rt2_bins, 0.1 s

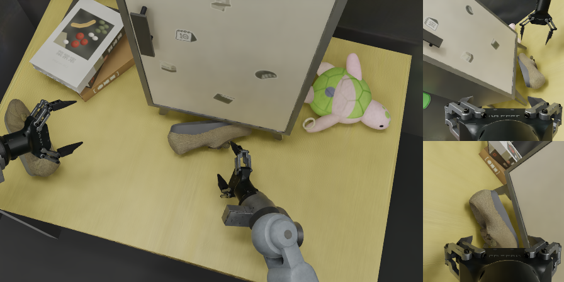R 485 25 129, 67 53 -52, 67 -14 73, 102. L 421 345 325, 69 -58 -44, -62 -15 -77, 102. Camera 102 -41 1283, 34 9 -94, 25 -97 0

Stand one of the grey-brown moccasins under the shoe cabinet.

0 129 135 126 119 126 134 0 128 128 128 128 128 128 0
